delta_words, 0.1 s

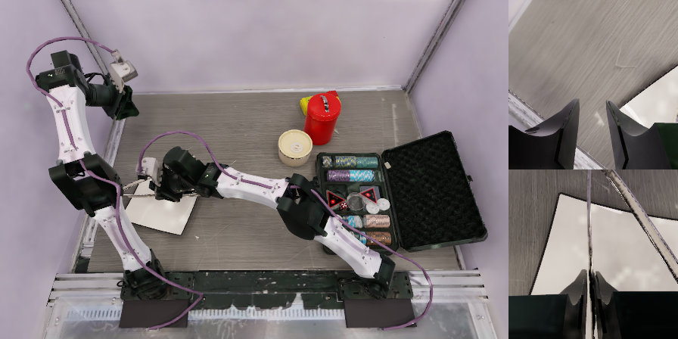R -311 861 414, -88 48 2, 2 -1 100, 5. L -372 709 624, 57 65 51, 61 9 -79, 25. Camera 971, -2 87 50, 100 3 0

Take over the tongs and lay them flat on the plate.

R left 1 down 2 near 1 tipaway 0 close 5 L right 1 down 2 away 1 tipaway 0 open 1
